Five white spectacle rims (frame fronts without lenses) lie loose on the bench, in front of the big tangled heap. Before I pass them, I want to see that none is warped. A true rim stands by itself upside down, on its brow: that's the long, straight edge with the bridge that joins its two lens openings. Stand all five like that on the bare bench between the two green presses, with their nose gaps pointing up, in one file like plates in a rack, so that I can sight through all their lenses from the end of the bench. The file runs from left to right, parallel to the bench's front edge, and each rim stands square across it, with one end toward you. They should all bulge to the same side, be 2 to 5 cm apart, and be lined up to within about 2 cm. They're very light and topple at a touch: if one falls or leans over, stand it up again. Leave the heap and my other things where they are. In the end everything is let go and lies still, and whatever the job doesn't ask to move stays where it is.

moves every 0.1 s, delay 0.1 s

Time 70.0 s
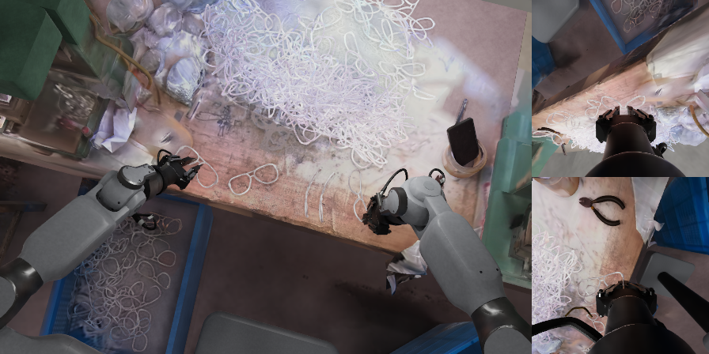C575 R568851313477597505506507400002e615741236 L469859354544576548427500568020e384759257

R492501501497508517498
R492502501497508517498
R492502501497507517498
R491502500497507517498e516527494
R492502501497507517498e515528493
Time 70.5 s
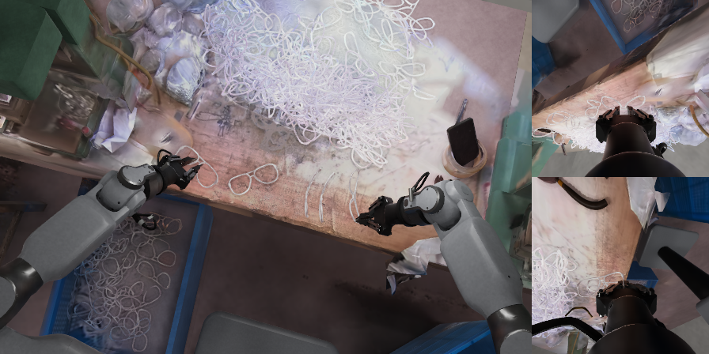C575 R562851313446584505490500400003e624753233 L469859354544576548427500568020e384759257

R491502500497507517498
R492502501497508517498
R492502500497507517498
R493503500497507517498
R492504501497507516498
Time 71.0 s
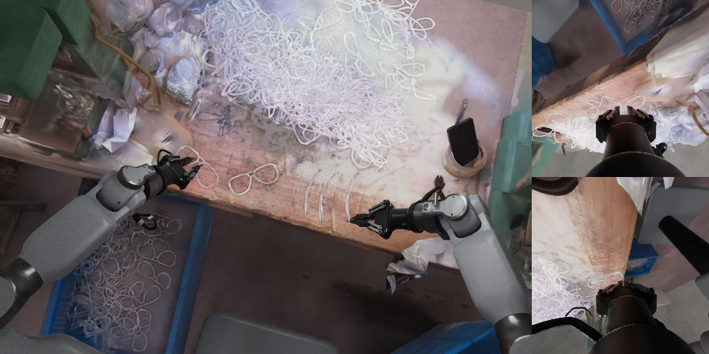C575 R557850314423563510479489403003e630765229 L469859354544576548427500568020e384759257

R493505501497507516498
R493510500498504511498
R495514500499502505498
R494510502
R493508502
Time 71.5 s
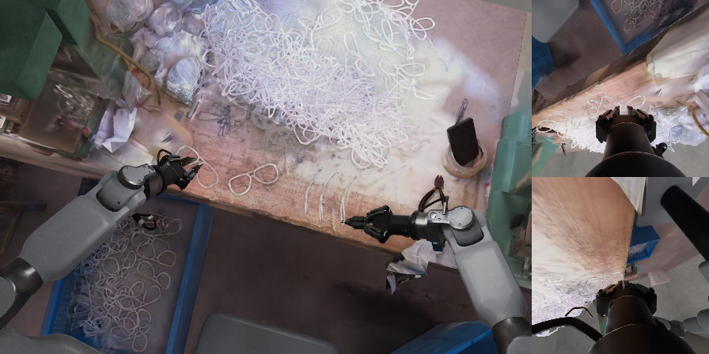C575 R555853314414548514474481405003e632774229 L469859354544576548427500568020e384759257

R492507501
R492507501
R493507501
R493507501
R494505500
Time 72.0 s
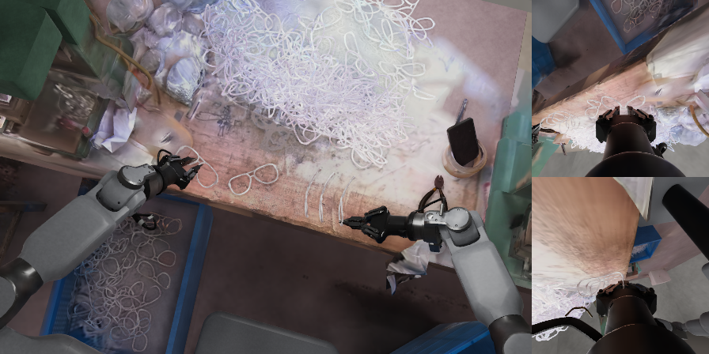C575 R554857315413548515473481406003e632776230 L469859354544576548427500568020e384759257

R495504500
R495504500
R494503500
R494502500
R495501500e499505502
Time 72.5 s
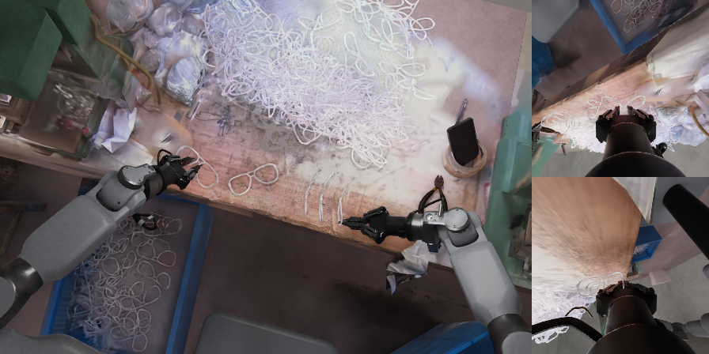C575 R554858315413548515473481406003e631777230 L469859354544576548427500568020e384759257

R495501500e499505502
R497501499
R499501499
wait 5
R500501499499500501540 L494498501
R500501500499500501540 L487496502499499501490
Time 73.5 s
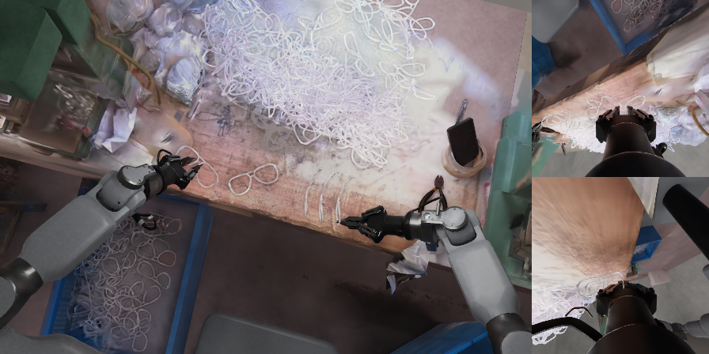C575 R553859315413548514474481405006e631778231 L469859354544576548427500568020e384759256

R500499502500501500534 L484499505
R500497502501501500514 L485501507501500500490
R500497500 L490503505
L495501504
R508496499 L500499501
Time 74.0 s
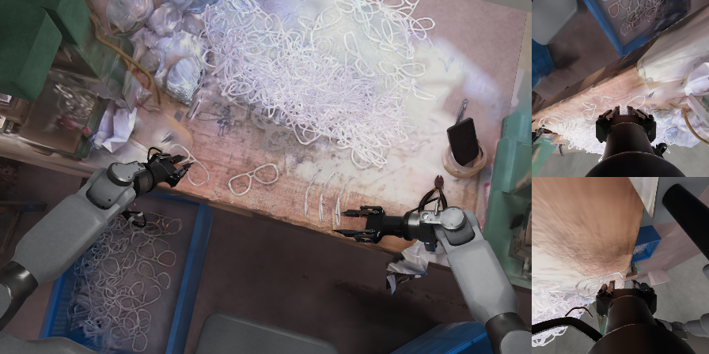C575 R552859315413548514474481405044e631778231 L463859355543577548426500567020e382760254

R514493498
R521488499
R525486499
R519481505500507498487
R511478510499512496487
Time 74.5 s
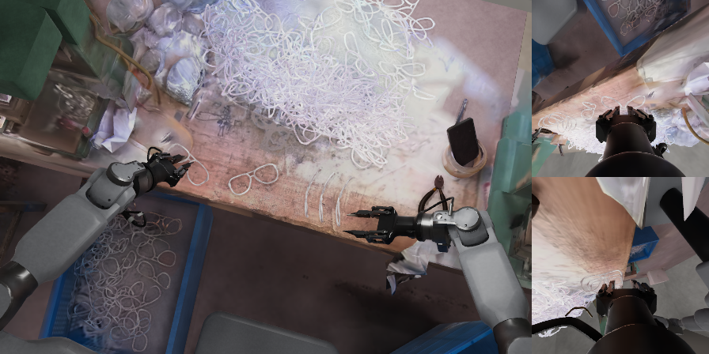C575 R558854313413547514475481405044e633777228 L463859356543577548426500568020e382760254

R492476511499514496491
R480479514500516496500
R470484512499516496500
R467487512499516496500
R477491505500508497500e502501495
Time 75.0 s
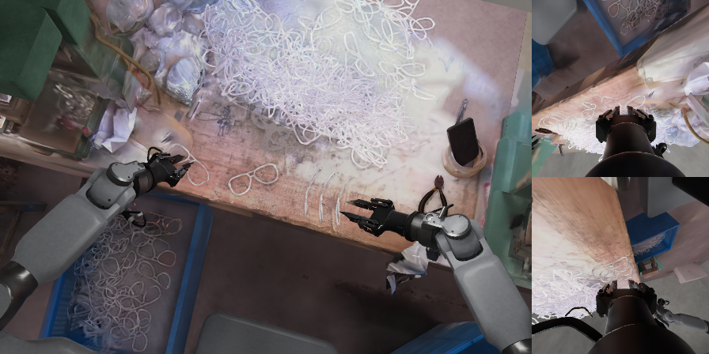C575 R553845324426556539444483419031e636769219 L463859355543577548426500568020e382760254

R477494504499509497500e501503499
R476497513499516496500
R463497510499515495500
R460499510498514494500
R461501510498514494500
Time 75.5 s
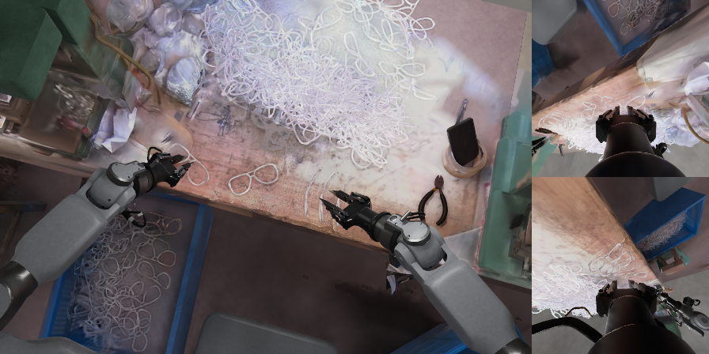C575 R541843332444562555423487437031e634769222 L463859356543577548426500568020e382760254

R463504511498514494500
R464510511498514494500e476507543
R467511512498514494500e472510544
R476508505498508497500
R481508506499506497500
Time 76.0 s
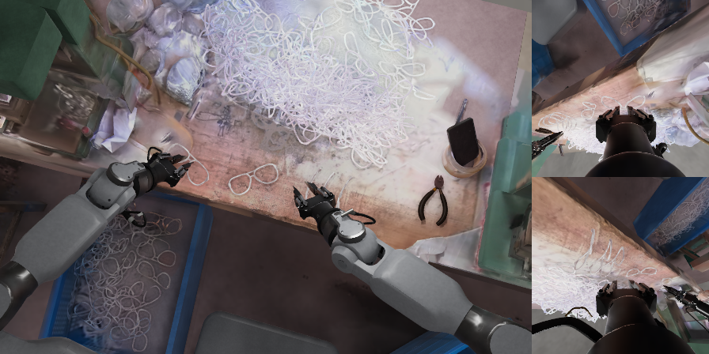C575 R525847340467568565408494460031e624769240 L463859356543576548426500568020e382760254

R487511509499509497500
R481511506498507497500
R488508505498506497500
R489506505499505498500
R491506504500504499500
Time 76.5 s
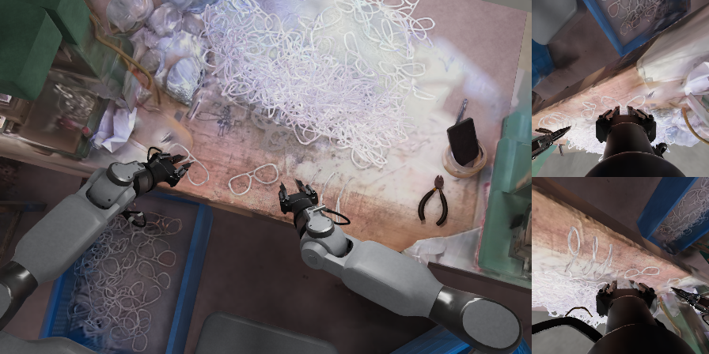C575 R519851344480571567404498473031e614770251 L463859356543576548426500568020e382760254

R491506502499503499500
R493505501499503498500
R492504503500503498500
R492506502499503499500
R493505501
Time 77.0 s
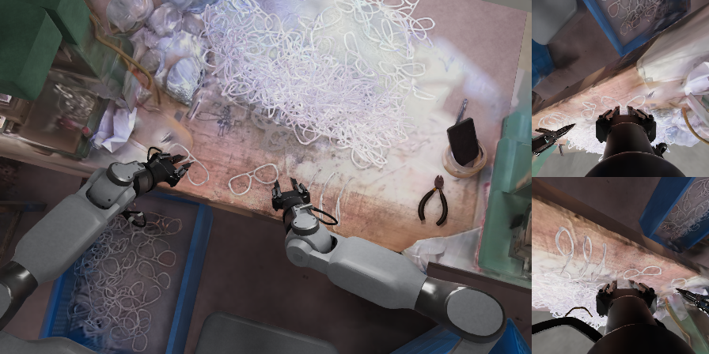C575 R517853346486572568402500479031e609772256 L463859356543576548426500568020e382760254

R496502501
R497501500
R497501499
R497501498
R497501498
R497501498
R497500499
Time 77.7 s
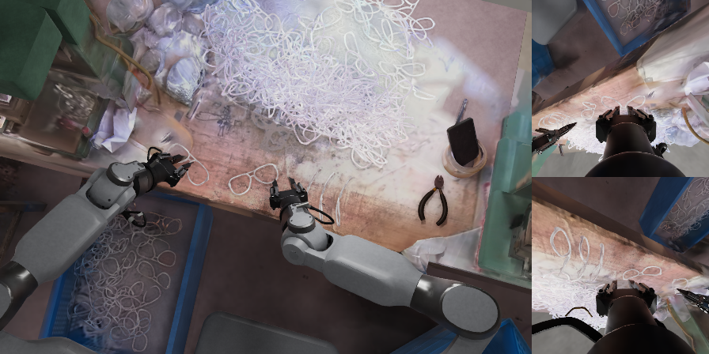C575 R516854346487573568402500481031e607772258 L463859356543576548426500568020e382760254

R499500499
hold
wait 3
R498510507500501500500
R495519513
R495522514
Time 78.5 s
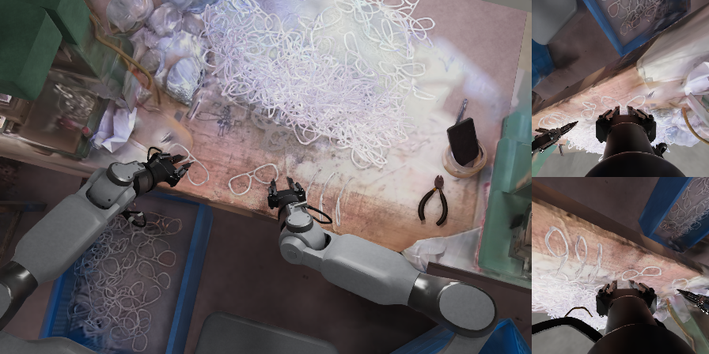C575 R514857348487573567402500481031e605774259 L463859356543576548426500568020e382760254

R498517514
R499512512
R499509510e495513504
R500505506501501499468e498511502
R500502502500501500468
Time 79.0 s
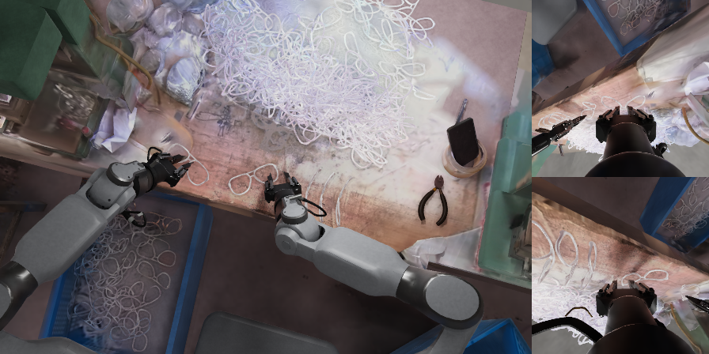C575 R513864353487573567402500481031e602779262 L463859356543576548426500568020e382760254

R498499501500500500480
hold
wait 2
R500493500
R500486500
R500476501
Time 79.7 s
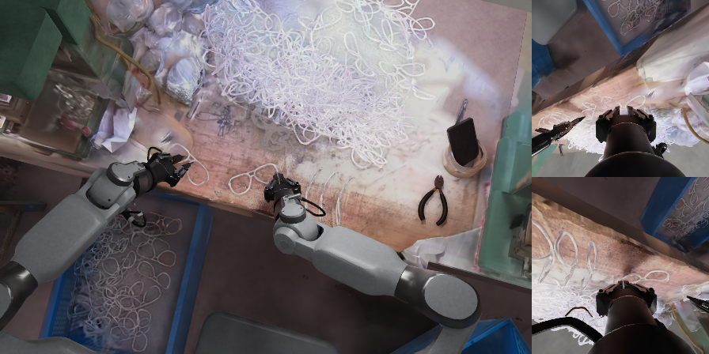C575 R513864353488573567402501482002e601780262 L463859356543576548426500568020e382760254

R502472501
R504481502e507498496
R506492502e506504496
R506501500
R505500501
